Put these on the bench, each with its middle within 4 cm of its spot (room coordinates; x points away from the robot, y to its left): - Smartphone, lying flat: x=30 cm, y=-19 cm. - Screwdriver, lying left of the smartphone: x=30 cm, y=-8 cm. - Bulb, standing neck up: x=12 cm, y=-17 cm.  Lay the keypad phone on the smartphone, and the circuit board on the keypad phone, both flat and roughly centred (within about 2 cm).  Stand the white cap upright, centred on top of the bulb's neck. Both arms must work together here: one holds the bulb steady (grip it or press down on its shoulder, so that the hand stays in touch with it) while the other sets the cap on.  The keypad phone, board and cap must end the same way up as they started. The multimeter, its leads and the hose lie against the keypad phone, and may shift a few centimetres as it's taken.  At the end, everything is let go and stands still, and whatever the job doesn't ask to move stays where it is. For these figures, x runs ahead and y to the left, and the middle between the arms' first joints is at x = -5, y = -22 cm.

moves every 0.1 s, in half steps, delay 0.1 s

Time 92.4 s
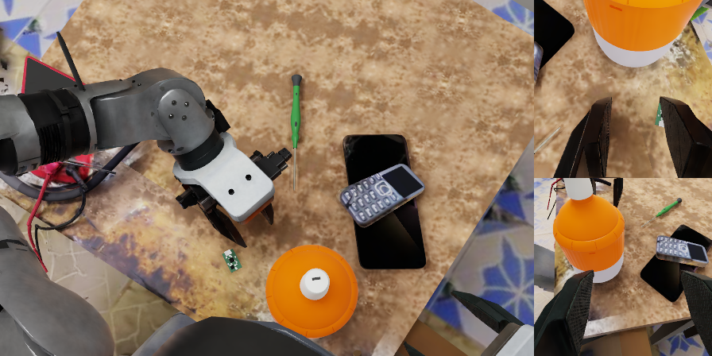C574 R541654262437543564572502570060e550639192 L500675283539574445419499441033e446620290

L470526477504532500500e503522492
L485520488502520499500e504522494
L498508501503506496500
L505500509
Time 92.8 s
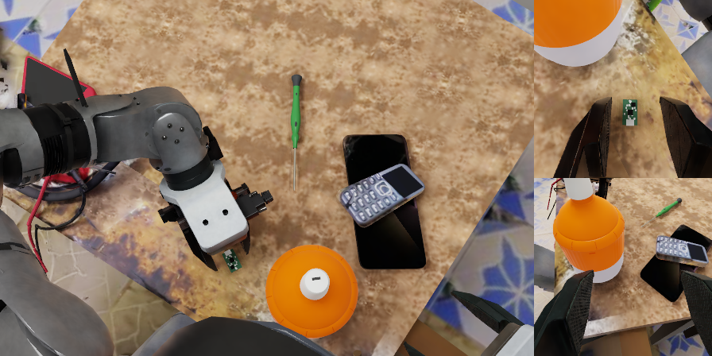C574 R541654262437543564572502570060e550639192 L495679279530575441411499454033e446622289

L505496506
L506494508
L507494505
L507494505
L507494505
L507494505
L507494505
L505494504
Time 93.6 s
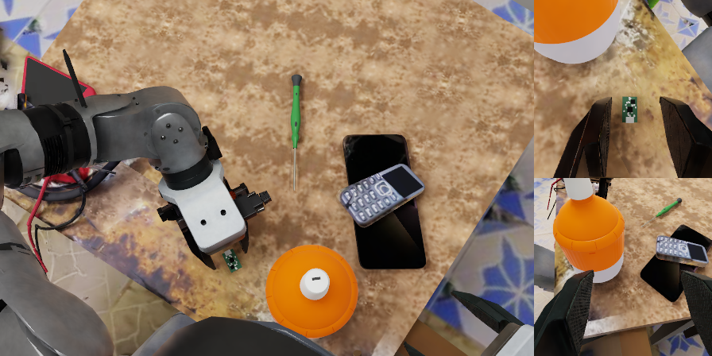C574 R541654262437543564572502570060e550639192 L495680279530575441411499454033e446623288

L505496504
L504496503
L504496503
L503496501
L503496501
L503498501
L503498501
L503498501
L503498501
hold
L503498501
L503510501
L502522504
L500534504
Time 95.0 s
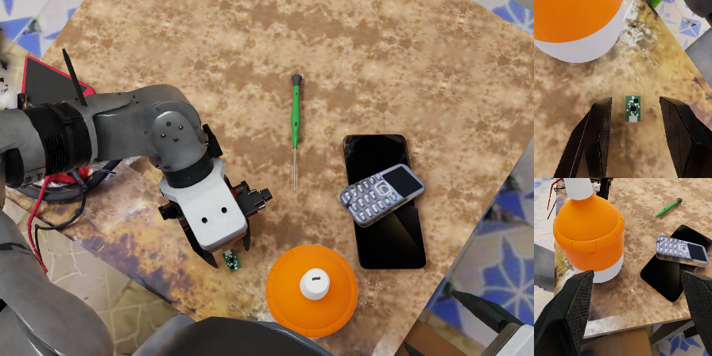C574 R541654262437543564572502570060e550639192 L496681280532574441412501453033e447624288

L496540505
L496536502
L496530500
L496522500
